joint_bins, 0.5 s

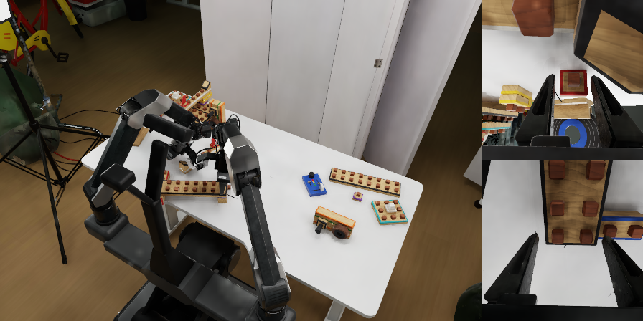R joints 48 143 -129 75 11 -71, 267 9 74, -9 15 -99, 87 49 0, 68. L joints -23 128 -77 48 29 74, 327 281 28, 9 49 -87, -99 16 -1, 41. Camera -457 -517 1042, 61 38 -69, 53 -85 0

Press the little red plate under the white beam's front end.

127 136 93 155 128 127 185 128 127 131 125 128 128 107
